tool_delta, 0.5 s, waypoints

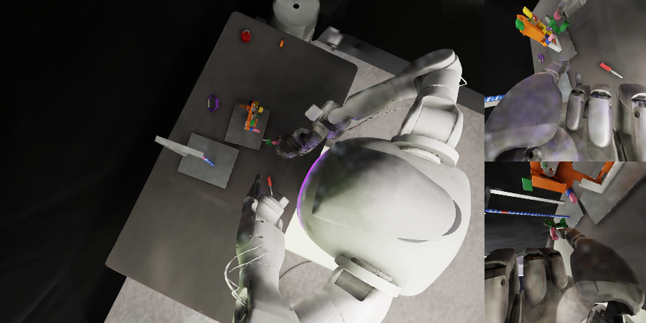R 123 919 150, -98 16 7, 15 56 82, 11, tips -47 -78 195, -45 -94 194, -29 -70 100, -9 -76 95, 8 -85 85. L 59 916 23, 30 57 77, -8 82 -57, 22, tips -45 81 193, -43 110 192, -23 78 97, -4 79 90, 17 85 83. Camera 1089, 0 100 9, 100 0 0

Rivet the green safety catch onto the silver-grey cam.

R516522495500500500489t500500500 L500500500500501500503t500501500i500499500m500500500
